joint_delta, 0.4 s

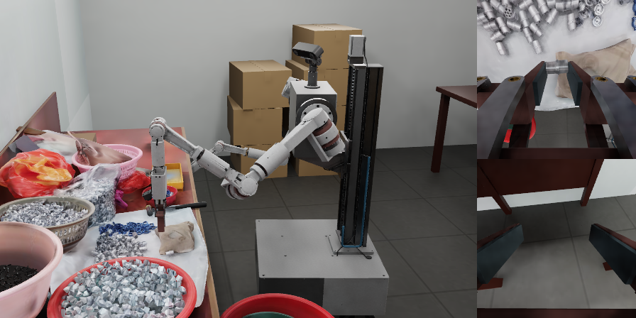R joints 112 -78 -87 -78 16 50 -7, 722 -399 -194, 77 0 -63, 0 -100 -1, 77. L joints -147 -55 100 -72 -34 126 -1, 618 688 113, 1 0 -100, 7 -100 0, 25. Torso joints 344. Base. Head 32 38. Camera 366 2165 880, 0 -94 -34, -100 0 0

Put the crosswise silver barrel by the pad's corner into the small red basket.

L500485509497507497473486 B500500501 E499500
